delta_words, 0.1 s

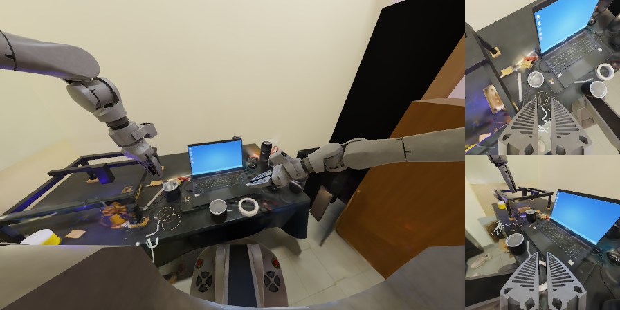R 95 445 487, -74 61 28, 35 0 94, 18. L -334 365 465, 9 97 21, 95 -2 -32, 33. Base. Camera 613, 0 51 86, 100 1 0

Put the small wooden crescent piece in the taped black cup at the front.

R right 0 open 1 L right 8 down 16 away 8 tipnear 2 ccw 3 open 1 B500500500
